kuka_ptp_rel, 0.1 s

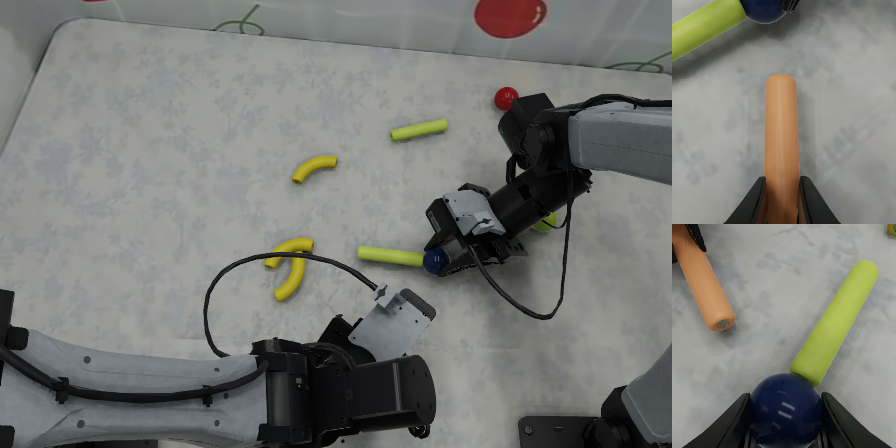R joints 14 106 56 -51 -47 -105, 222 -128 33, -31 67 -67, 91 41 -2, 34. L joints -84 98 47 -8 -28 -37, 118 -54 35, 52 -40 -75, -63 -78 -2, 16. Camera -20 -1 678, 41 1 -91, 1 -100 -1

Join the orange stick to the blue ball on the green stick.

R: GRIP(23.1)
L: PTP_REL {A1 0.20, A2 0.64, A3 0.34, A4 0.31, A5 -0.03, A6 -0.05}
L: GRIP(0.6)
